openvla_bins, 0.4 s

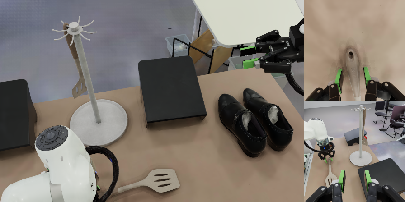R 238 -109 723, -95 16 26, 5 -76 65, 42. L -163 286 850, 12 62 78, -27 -74 62, 44. Camera 857, 0 -64 -76

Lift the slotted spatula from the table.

128 128 128 128 128 128 121 128 129 129 128 128 128 12
